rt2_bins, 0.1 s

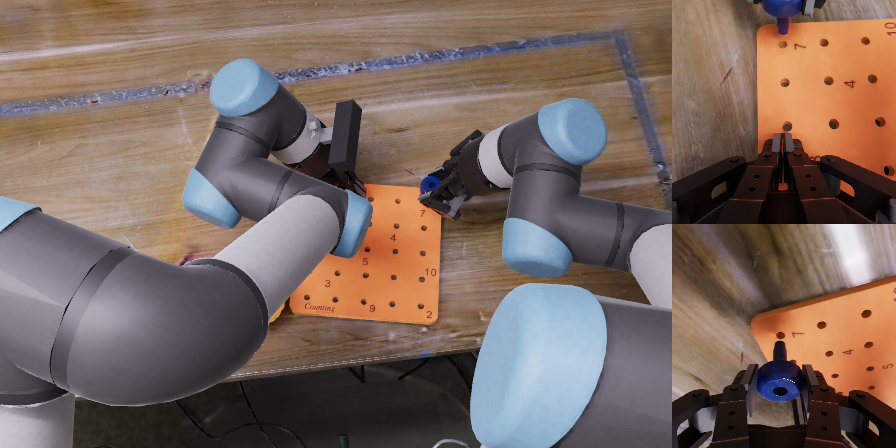R 513 -172 72, 24 41 -88, -85 52 1, 32. L 544 -62 30, -13 -48 -87, -97 25 0, 1. Camera 26 36 1137, 39 -5 -92, -14 -99 0

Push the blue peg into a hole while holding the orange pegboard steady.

0 128 129 127 128 128 128 255 128 128 128 128 128 128 254
